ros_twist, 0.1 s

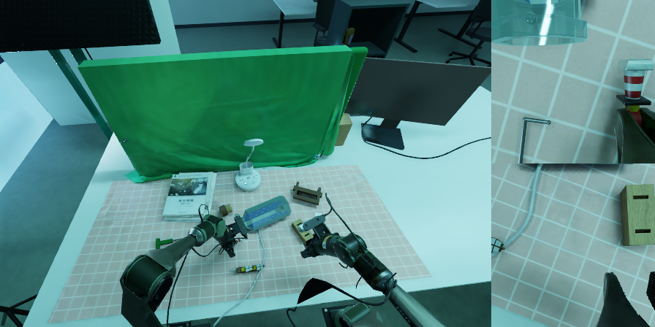R 222 -209 160, 40 15 -91, 36 -93 0, 28. L 289 80 48, 8 -20 -98, -95 -32 -1, 8. Camera -42 31 916, 66 -4 -75, -8 -100 -2

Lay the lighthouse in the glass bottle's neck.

right_twist: {linear: {x: 0.000, y: 0.000, z: 0.000}, angular: {x: 0.00, y: 0.00, z: 0.00}}
right_gripper: {position: 0.029}
left_twist: {linear: {x: 0.043, y: 0.014, z: 0.001}, angular: {x: 0.00, y: 0.00, z: 0.00}}
left_gripper: {position: 0.002}
